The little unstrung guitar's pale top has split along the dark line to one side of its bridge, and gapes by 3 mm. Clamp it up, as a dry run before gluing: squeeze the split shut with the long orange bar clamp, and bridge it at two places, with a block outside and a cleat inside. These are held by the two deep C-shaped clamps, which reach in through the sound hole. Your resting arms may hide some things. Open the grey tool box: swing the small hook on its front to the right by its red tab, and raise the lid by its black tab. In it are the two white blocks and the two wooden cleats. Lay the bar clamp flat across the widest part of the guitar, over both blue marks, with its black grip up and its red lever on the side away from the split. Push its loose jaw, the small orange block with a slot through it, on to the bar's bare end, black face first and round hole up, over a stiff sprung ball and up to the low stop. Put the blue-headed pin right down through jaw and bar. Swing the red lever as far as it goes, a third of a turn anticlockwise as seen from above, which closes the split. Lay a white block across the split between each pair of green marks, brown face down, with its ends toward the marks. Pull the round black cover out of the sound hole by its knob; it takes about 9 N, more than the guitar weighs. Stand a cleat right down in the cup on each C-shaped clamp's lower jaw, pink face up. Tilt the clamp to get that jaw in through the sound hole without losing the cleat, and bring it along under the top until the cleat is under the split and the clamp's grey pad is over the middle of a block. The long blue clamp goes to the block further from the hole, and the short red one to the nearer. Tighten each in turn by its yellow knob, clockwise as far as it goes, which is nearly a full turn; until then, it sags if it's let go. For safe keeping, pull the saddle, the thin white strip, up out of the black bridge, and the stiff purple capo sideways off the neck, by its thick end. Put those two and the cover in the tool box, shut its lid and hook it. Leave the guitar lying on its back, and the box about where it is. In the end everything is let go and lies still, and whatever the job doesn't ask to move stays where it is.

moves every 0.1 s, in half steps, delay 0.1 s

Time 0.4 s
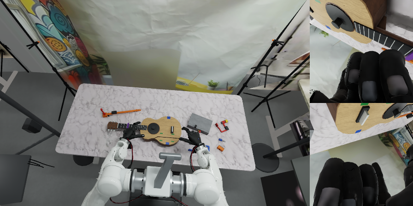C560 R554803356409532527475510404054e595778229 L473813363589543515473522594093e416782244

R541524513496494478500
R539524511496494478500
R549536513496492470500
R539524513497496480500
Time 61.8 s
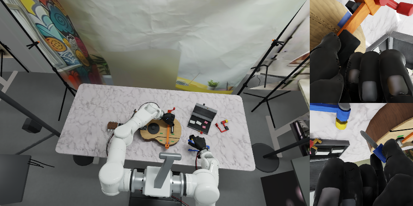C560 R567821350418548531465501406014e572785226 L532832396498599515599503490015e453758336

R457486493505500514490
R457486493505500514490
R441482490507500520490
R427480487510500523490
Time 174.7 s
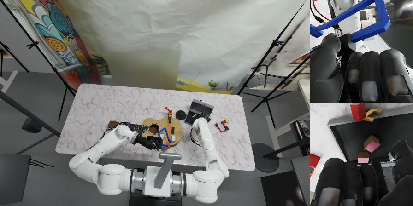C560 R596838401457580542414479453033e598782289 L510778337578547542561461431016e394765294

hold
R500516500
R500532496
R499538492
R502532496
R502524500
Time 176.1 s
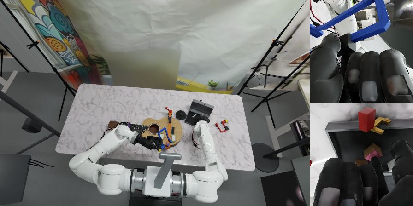C560 R596844399452580537422481441032e597784286 L510778337578547542561461431016e394765294

R495512478498478502500
R495512484496490500500
R495512488
R495512490
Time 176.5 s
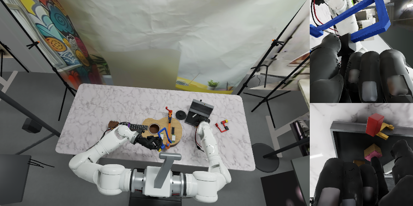C560 R596844397448580532429481432032e601783283 L510778337578547542561461431016e394765294

R495512490
R495512490
R495512490
R495512492
R495512492
R495512490
R495512492
R495512492
R495512492
R495512492
R495490490496500502505
R495470490496500502505
R500468500508502503500
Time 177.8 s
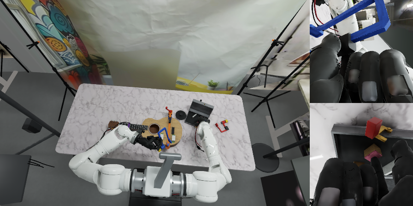C560 R595844396448580530429480433032e601782282 L510778337578547542561461431016e394765294

R505472512521506507500
R511490509527508508500
R511496511531510510500
R511502507531512512500
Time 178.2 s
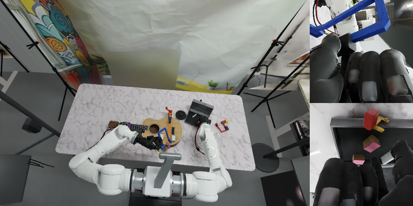C560 R596840397446574540428484433033e601784278 L510778337578547542561461431016e394765294

R513504509531512512500
R515508507531512512500
R517506507531512512500
R517508507531512512500
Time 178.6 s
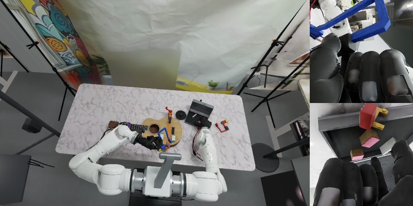C560 R597840399444557560424493435033e595789271 L510778337578547542561461431016e394765294

R519508509531512510500
R514508503517508507500
R510504499504504502500
R506496502
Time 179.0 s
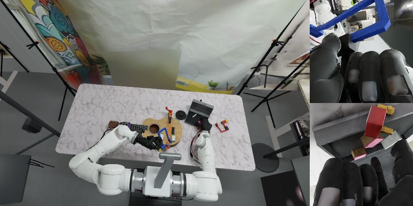C560 R599842400445541573420499440033e589792270 L510778337578547542561461431016e394765294

R504496504
R504498502
R504496502
R502496502
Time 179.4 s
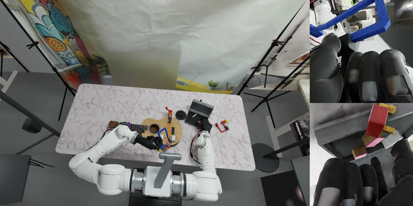C560 R599842400445540573420500440033e589792270 L510778337578547542561461431016e394765294

hold
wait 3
R504512506500510500500
R507522510498520500500
R505526508498518502500
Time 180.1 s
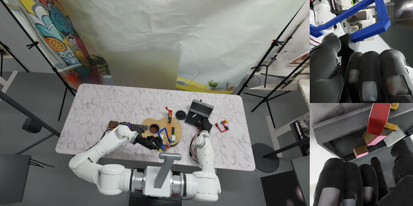C560 R600842401449540576417500444033e587792271 L510778337578547542561461431016e394765294

R504522504500510500500
R504520500
R502518498
R500516500
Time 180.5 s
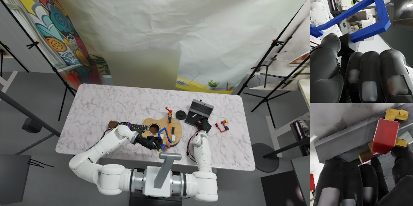C560 R600846402454540579413500450033e583793274 L510778337578547542561461431016e394765294

R498518500
R498522496
R498520494
R497518492
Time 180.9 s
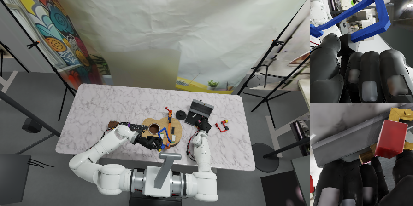C560 R601847403454539580413502450034e583793275 L510778337578547542561461431016e394765294

R495518492
R495518492
R495518490
R495518490
R495518490
R495518490
R495518490
R495518490
R495518490
R495518490
R495518490
R495508490
R495498490
R497498492
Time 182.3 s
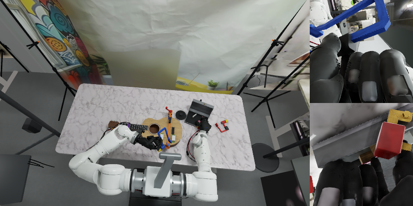C560 R601847403454539580413501450034e583793275 L510778337578547542561461431016e394765294

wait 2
R500504498
R500504498
hold
R500502498498500500465
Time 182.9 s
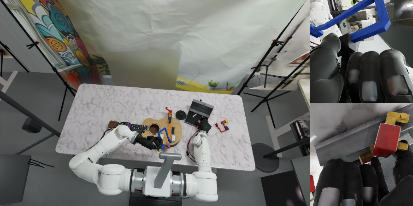C560 R600847402454540579413500450034e583793274 L510778337578547542561461431016e394765294

R500502500498500500465
R502504498500500500482
R500504498500500500482
R500504498498500500482
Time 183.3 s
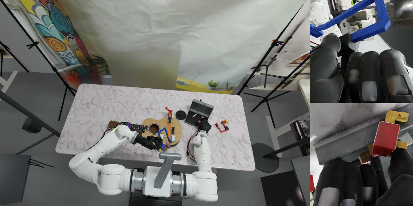C560 R600846402454540579414500450022e583793274 L510778337578547542561461431016e394765294

hold
hold
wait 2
R500480498 L507504508488490499490
R500458498 L513508517476480500490
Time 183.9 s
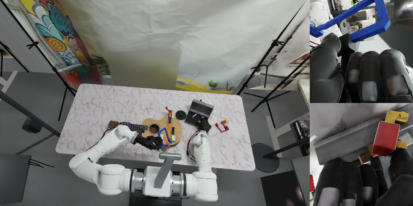C560 R600846402454540579414500450022e583793274 L510778337578547542561461431016e394765294

R487438489504492502490 L515510517470478500490
R476430478506482502491 L517508515470478498490
R469438464504476500500 L515508513474480498490
R463438464504474500500 L515506511478484500490
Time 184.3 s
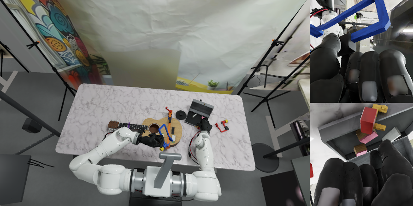C560 R598838397448541575418498443000e588792267 L513780342570556544571448453016e395766292

R500500500500500500500 L500500500500500500490
R500500500500500500500 L500500500500500500490
R489492493 L501502508494496500490
R494480498
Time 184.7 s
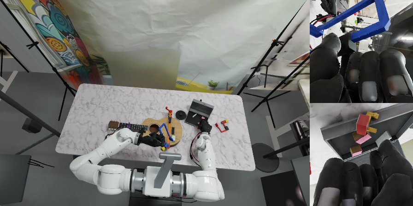C560 R596837394444542571421497439000e591791263 L514781343568558544573446459016e395767291

R496486506
R498490504
R498490504
R500492504
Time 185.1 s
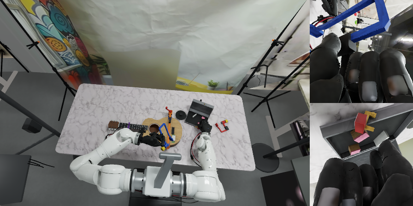C560 R595835393443542570422498438000e591791261 L514781343568559544573445460016e395767291

R500494504
R500496502
hold
hold
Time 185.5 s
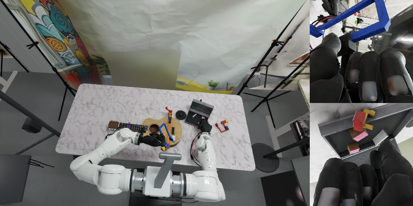C560 R595834394443542571422498438000e591791262 L514781343568559544573445460016e395768291

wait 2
R516502501493502486532
R530506504486506473532
R534508506482506467516
R530510504482504467500
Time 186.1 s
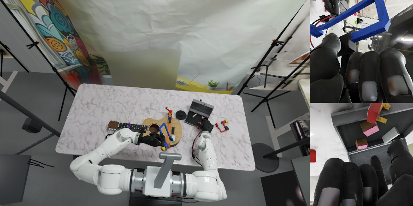C560 R600835394451553569420505440027e594790264 L514781343568559544573445460016e395768291

R532510504482506467500
R534514502482506467500
R534514502482506469500
R536514502482506469500
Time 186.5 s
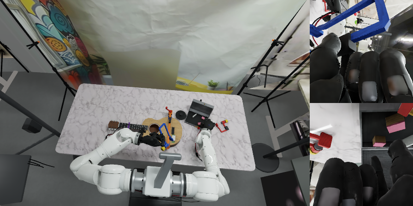C560 R606836395467569564420516442028e597788268 L514781343568559544573445460016e395768291

R530516502484506471500
R526520500484506475500
R516532499489504487500
R510536497496502494500
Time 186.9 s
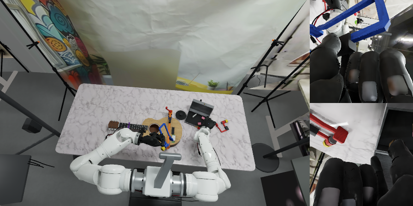C560 R613839396486582556422526443028e599786275 L514781343568559544573445460016e395768291

R505538492
R503534492
R507522481
R510512471e496506474
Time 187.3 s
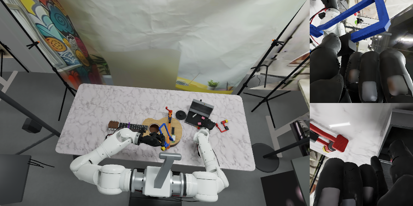C560 R614845395488582555422526443028e597787275 L514781343568559544573445460016e395768291

R514504467e500504468
R512502467
R508504477
R509504479
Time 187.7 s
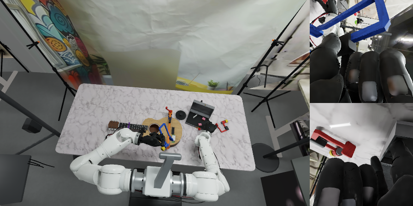C560 R616845390488582555422527443029e597787271 L514781343568559544573445460016e395768291

R508506477
R510506477
R505506484
R505506486
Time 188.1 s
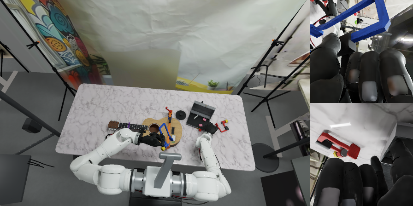C560 R618845386488582556422527443029e599787267 L514781343568559544573445460016e395768291

R505508484
R507508479e493504484
R507508479498502500500e493504482
R507508481
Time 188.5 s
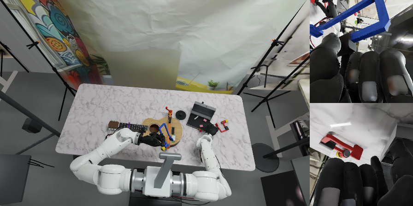C560 R619845384488582556422527443029e599787265 L514781343568559544573445460016e395768291

R503508488
R501510490
R501510492
R501508492
R501508492
R501510492
R502508494
R502508494
R502508494
R502506496
R502506496
R502508494
R502508496
R502506496
R502506494
R502508496
R502508496
R502504494
R501502490
R501500490
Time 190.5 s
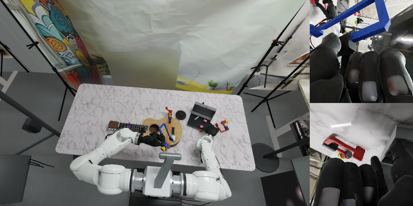C560 R619845383488582556422527444029e599787263 L514781343568559544573445460016e395768291

R499498492
R497494492
R498492494
R498494500
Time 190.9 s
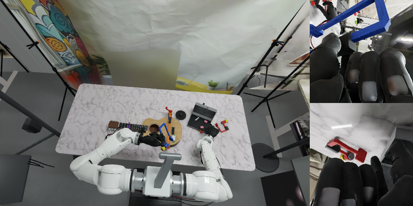C560 R619845380488583555422526444029e599786262 L514781343568559544573445460016e395768291

R498494504
R498494504
R498494504
R498494504
R498496504
R498496504
R500496502
R500496502
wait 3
R495480510500500500506
R489460519500500500506
R459446521500502500500
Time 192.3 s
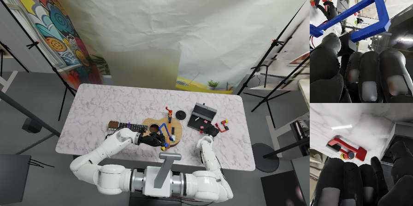C560 R619842381488583554421526444032e600786262 L514781343568559544573445460016e395768291

R431448517498504502500
R419454516498502504500
R427460513498504502500e467520518
R435468511496504502500e457526515
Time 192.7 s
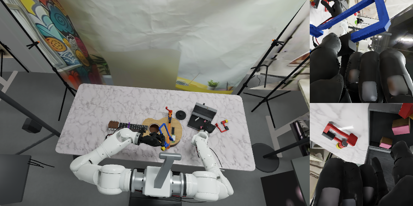C560 R607832384490584553419525446033e600786267 L514781343568559544573445460016e395768291

R441476510493510509500
R447474514491516509500
R453486517487520511500e444518556
R465498516483524511500e428522559
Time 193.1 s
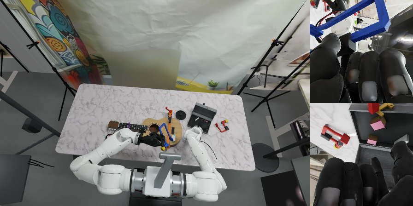C560 R597828386491586550415519452033e594789273 L514781343568559544573445460016e395768291

R493518511479528513500
R511526511479528513500
R528534506481526509500e447502546
R534536504485522509500e446504534
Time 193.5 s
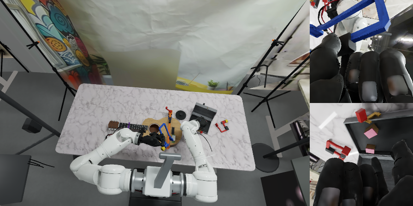C560 R594829388491592539406505467033e583791285 L514781343568559544573445460016e395768291

R532538498487518509500
R522518500492510503500
R514516499494508502500e471500514
R514518499494510504500e463500517
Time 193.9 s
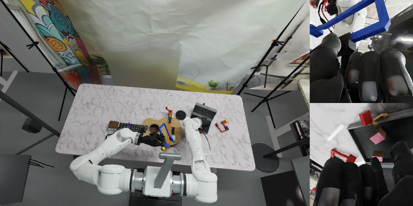C560 R600835389491594532402499478033e575791292 L514781343568559544573445460016e395768291

R514520499492510505500
R516514501494506502500
R510514499494506504500
R510514499494506502500e477496516
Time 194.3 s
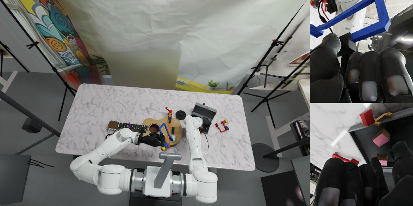C560 R602838389491595529401495484033e571790295 L514781343568559544573445460016e395768291

R510512499494506502500e471496516
R506514500496506504500
R508508499
R500504500
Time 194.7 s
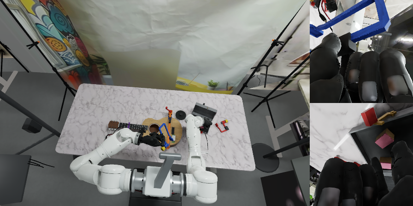C560 R604840389490596527401493488033e568789298 L514781343568559544573445460016e395768291

hold
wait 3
R500514496498502500500
R502526494496506500500
R500530494496506500500
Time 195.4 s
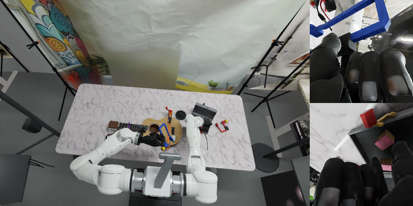C560 R604842389490596526401493490033e567789298 L514781343568559544573445460016e395768291

R500518496
R500514498e476500504
R502514498e472500504
R498518496
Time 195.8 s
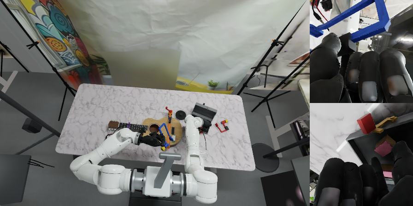C560 R604845389491596526401493492033e565788299 L514781343568559544573445460016e395768291

R504512496
R500512498
R500514500
R500514498e480496507
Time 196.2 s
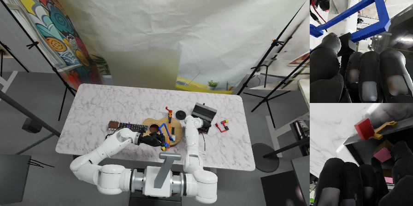C560 R605848388491596525401493492033e563788300 L514781343568559544573445460016e395768291

R500506498e480496505
R498504498
hold
hold
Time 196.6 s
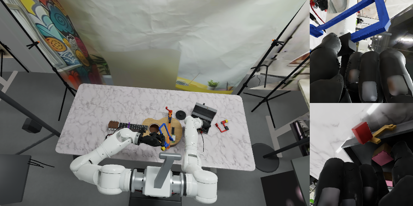C560 R604849388491596525401493492033e561788300 L514781343568559544573445460016e395768291

hold
R502500500498500500465
R502500500498502500464
R500500500500502500478
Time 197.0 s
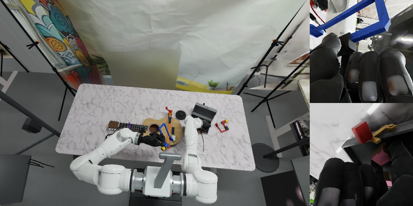C560 R604849388491596525401493492026e561788300 L514781343568559544573445460016e395768291

R500500498500500500478
R500500500500500500478
hold
hold
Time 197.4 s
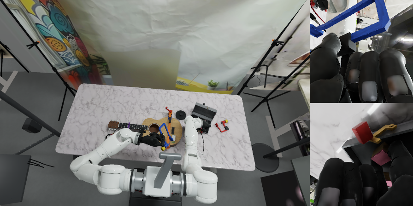C560 R604849388491596525401493492026e561788300 L514781343568559544573445460016e395768291

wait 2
R498476502500498500490
R496454504500494500490
R487442519502478500490
R478446526502466500490
R472456528502462500490
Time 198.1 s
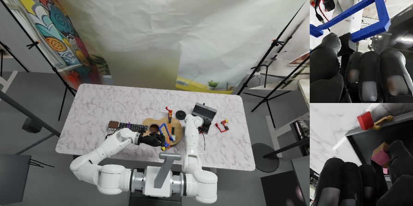C560 R603842390489597524401492485026e561789299 L514781343568559544573445460016e395768291

R472466530502462500490
R474480530502462498490
R474492528500462498490
R472504526500462498490
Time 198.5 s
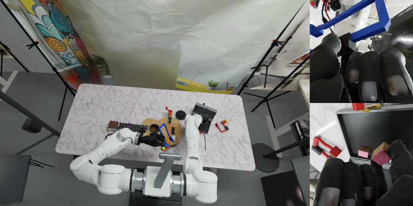C560 R596836397482596519411492455026e563790296 L514781343568559544573445460016e395768291

R472508528500462500490
R472522528500462500490
R478532526500464498490
R485526513500478498490
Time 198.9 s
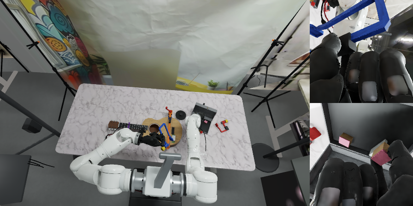C560 R590838403477596514427493432026e566790296 L514781343568559544573445460016e395768291

R490524507500488500490
R490526507500488500490
R494526504498490500490
R494520504498492500490
